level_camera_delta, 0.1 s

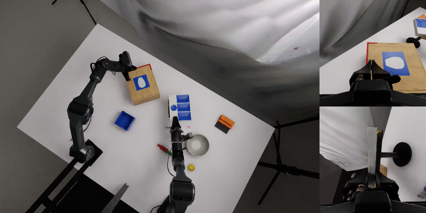R 94 1061 132, -3 11 99, 0 99 -11, 15. L -148 1040 432, 66 72 21, 30 1 -95, 0. Camera 1187, 0 98 19, 100 0 0

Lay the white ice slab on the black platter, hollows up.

R500502501500500500485
